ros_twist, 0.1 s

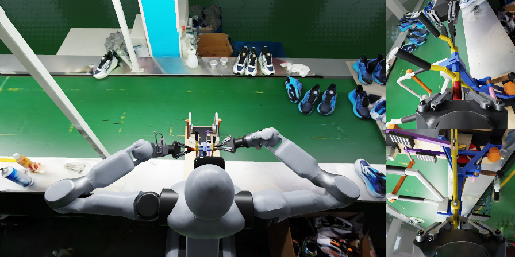R 354 -53 289, 3 87 -50, -99 -4 -15, 10. L 352 70 268, 32 -75 -57, -88 -1 -47, 16. Camera -192 33 1330, 54 2 -84, 3 -100 -1

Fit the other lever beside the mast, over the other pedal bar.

right_twist: {linear: {x: 0.000, y: 0.000, z: 0.000}, angular: {x: 0.00, y: 0.00, z: 0.00}}
right_gripper: {position: 0.000}
left_twist: {linear: {x: 0.006, y: 0.015, z: -0.011}, angular: {x: 0.03, y: 0.03, z: 0.04}}
left_gripper: {position: 0.000}
